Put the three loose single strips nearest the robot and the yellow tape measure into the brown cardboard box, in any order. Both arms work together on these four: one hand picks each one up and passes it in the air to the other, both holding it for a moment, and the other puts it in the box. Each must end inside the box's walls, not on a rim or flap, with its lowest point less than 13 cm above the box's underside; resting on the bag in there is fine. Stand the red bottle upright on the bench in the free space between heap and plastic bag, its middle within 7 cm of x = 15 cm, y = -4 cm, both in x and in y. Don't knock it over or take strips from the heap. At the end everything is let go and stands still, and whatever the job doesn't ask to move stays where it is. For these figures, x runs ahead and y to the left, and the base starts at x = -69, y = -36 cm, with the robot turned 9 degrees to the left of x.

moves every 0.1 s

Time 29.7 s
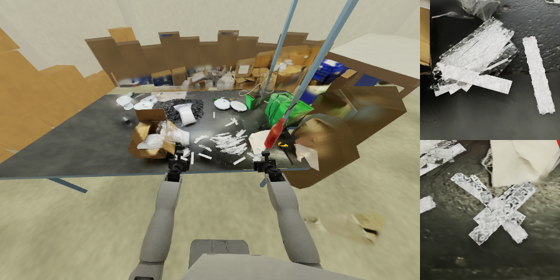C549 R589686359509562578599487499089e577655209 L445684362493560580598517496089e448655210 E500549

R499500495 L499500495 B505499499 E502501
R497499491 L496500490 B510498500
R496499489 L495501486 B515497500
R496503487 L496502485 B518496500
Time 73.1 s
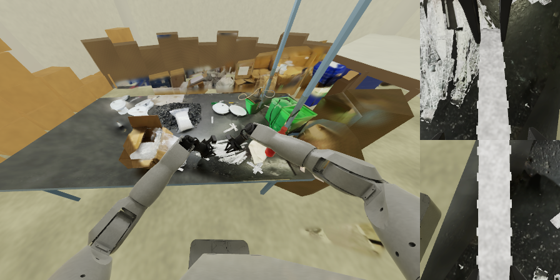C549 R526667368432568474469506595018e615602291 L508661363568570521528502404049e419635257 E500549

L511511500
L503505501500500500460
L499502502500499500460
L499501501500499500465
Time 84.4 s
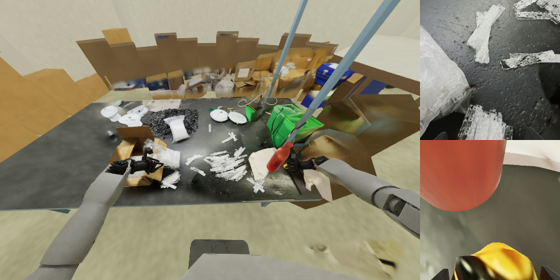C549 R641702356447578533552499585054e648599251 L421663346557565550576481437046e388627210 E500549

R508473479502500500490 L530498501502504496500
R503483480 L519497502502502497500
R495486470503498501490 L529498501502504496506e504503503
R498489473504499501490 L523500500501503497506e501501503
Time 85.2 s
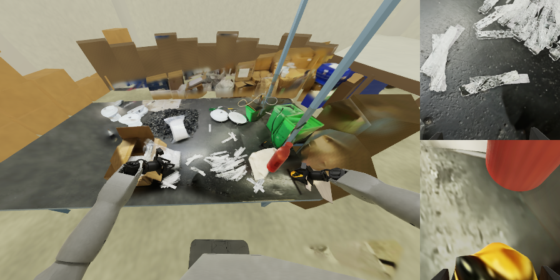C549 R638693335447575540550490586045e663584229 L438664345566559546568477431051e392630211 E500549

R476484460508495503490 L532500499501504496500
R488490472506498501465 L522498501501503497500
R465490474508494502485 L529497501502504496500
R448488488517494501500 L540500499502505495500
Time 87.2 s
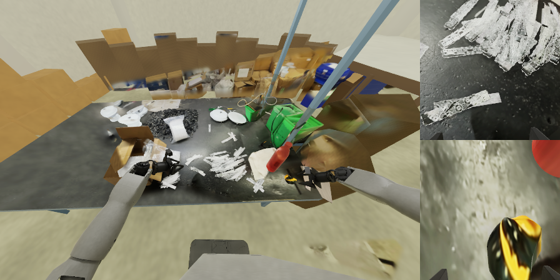C549 R643690328451584523530491595062e665579228 L451664343572555543563475426051e396633213 E500549

R530499516490495492528
R526498516492496493518
R516499511495497496514
R509499509497499497506
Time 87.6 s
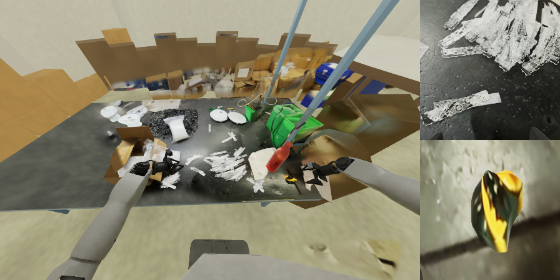C549 R653689332457589512524499597088e663582235 L451664343572555543563475426051e396633213 E500549

R504500503
hold
hold
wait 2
R498502501500502500500
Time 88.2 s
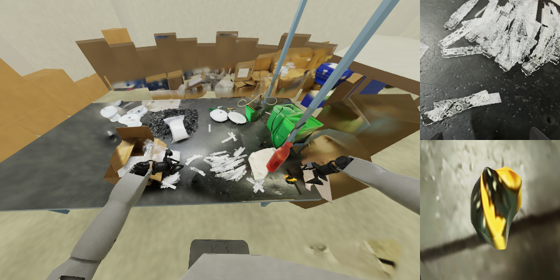C549 R653690332458590511524500597089e662582236 L451664343572555543563475426051e396633213 E500549

R495504502500503500500
R484512505500509500500
R475518507500514501500
R464526507500516502500
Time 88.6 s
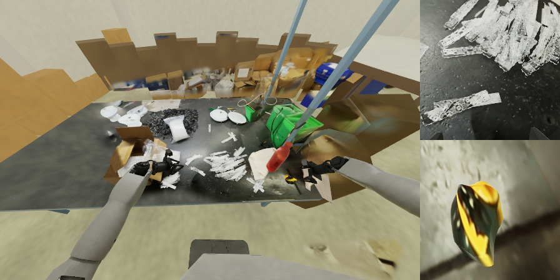C549 R649693337461590519540498592089e661584237 L451664343572555543563475426051e396633213 E500549

R461532505499518501500
R471534502499512501500
R481534500499505501500
R494529500
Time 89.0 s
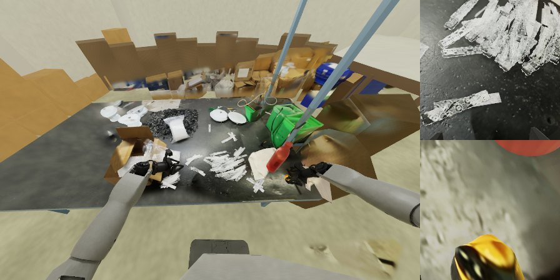C549 R639706339464590524553499585089e657591239 L451664343572555543563475426051e396633213 E500549

R498523499
R499516498
R500513498
R499509498
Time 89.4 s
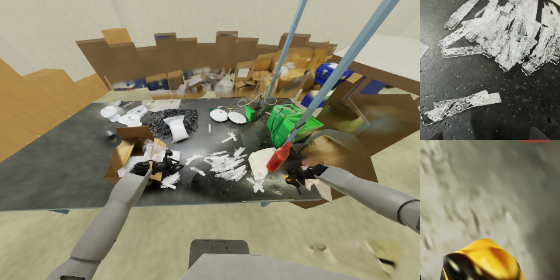C549 R639711339464590524554499584089e655595241 L451664343572555543563475426051e396633213 E500549

R498506498
R498504498500500501460
R499502498500500501460
R499502498500500501460
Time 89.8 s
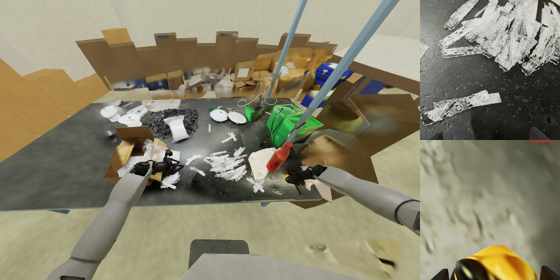C549 R638712339463590524553500585054e654596241 L451664343572555543563475426051e396633213 E500549

R500502500500500500460
R500502499500500500460
R500501499500500500460
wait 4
R500497500
R500494499
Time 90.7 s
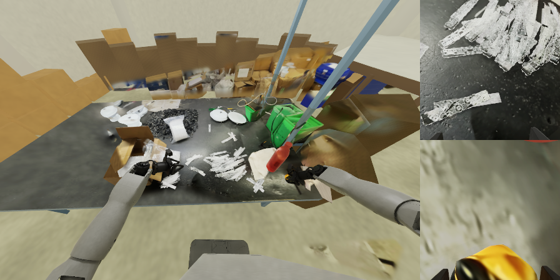C549 R638712339463590524553499585054e655595240 L451664343572555543563475426051e396633213 E500549

R500482496
R499470494
R498460486503500500490
R495456479505499500490
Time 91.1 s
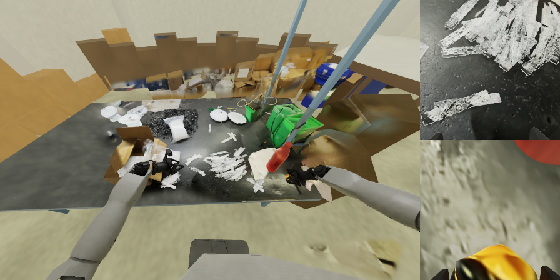C549 R634703335462589526552497585054e660589235 L451664343572555543563475426051e396633213 E500549

R479463472509497501490
R467474468512495501490
R453484473513493502490
R444487482514492503490
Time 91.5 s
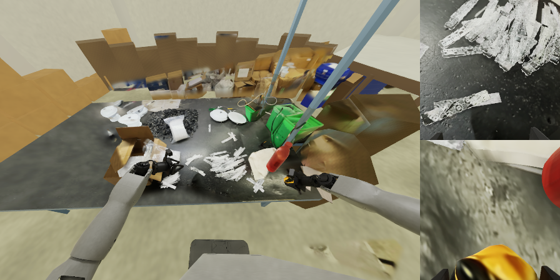C549 R620693326460582540547481586054e666579224 L451664343572555543563475426051e396633213 E500549

R440485496516492503490
R439484504517492503490
R440486509517493502490
R436487510517492503490
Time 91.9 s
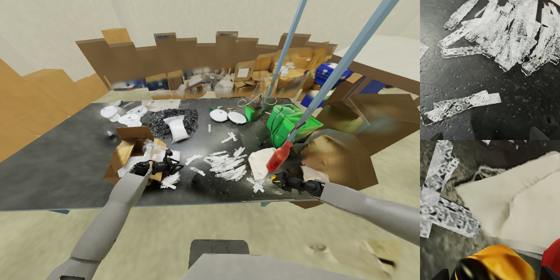C549 R597688329455570556539459583054e665583225 L451664343572555543563475426051e396633213 E500549

R432487510517491504490 L504501500
R433488509516492503490 L508501499500501499500
R434489508516492503490 L522502498501503497500e504502504
R435487510517492503490 L533502498501504496500e508505506
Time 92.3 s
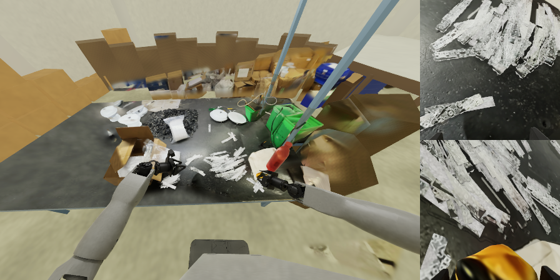C549 R573683334447553566532440574054e659592230 L457665343574553541560474424051e397634214 E500549

R435488511517492503490 L549502497501507494500
R435487511517492503490 L558501498502508493500
R434487510517492503490e475526526 L567501497503509492506
R435487511517493502490e473525528 L568502497502508492506
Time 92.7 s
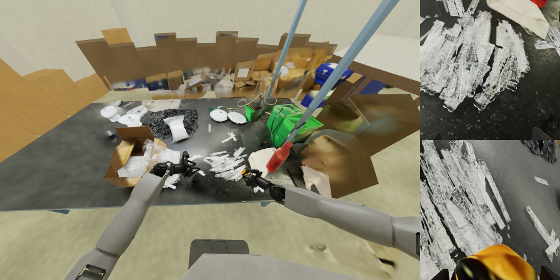C549 R548680336438535571527425560054e651603238 L481666340583545533548471417055e406639218 E500549

R437487512516492502490 L565502498502508492506
R440480520518494503490 L562501499502508492500
R450483517515495502490 L548500500502506494500
R458489510511495501490 L537500501502504495500
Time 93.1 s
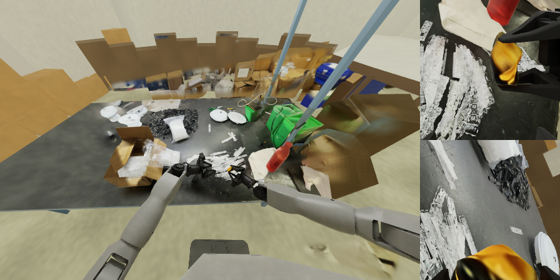C549 R526676342432518571524414545054e640613246 L504667338590536524536468412059e416644223 E500549

R474492507507497501490 L522500501501503497500
R487494506504499500490 L511501501
R497496505 L503500501
R501496505
